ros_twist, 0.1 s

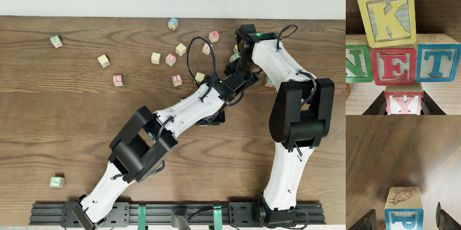R 439 -210 34, 0 -1 -100, -83 -55 0, 53. L 301 -90 33, 1 -1 -100, 1 -100 1, 29. Camera 62 34 787, 32 -2 -95, 0 -100 2

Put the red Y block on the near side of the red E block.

right_twist: {linear: {x: -0.002, y: 0.007, z: 0.002}, angular: {x: 0.00, y: 0.00, z: 0.00}}
right_gripper: {position: 0.054}
left_twist: {linear: {x: 0.002, y: -0.003, z: -0.001}, angular: {x: 0.00, y: 0.00, z: 0.00}}
left_gripper: {position: 0.019}
